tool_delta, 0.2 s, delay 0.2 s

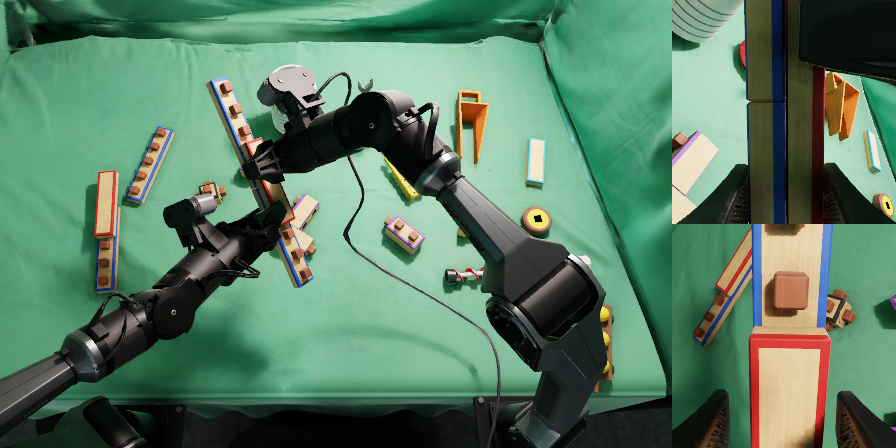R -93 621 350, -69 71 11, 61 50 61, 47. L -88 659 290, 48 38 79, 70 -70 -9, 32. Camera 851, 1 92 38, 100 -1 0

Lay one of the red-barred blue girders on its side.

R499501489500500500501 L499500500500500499468
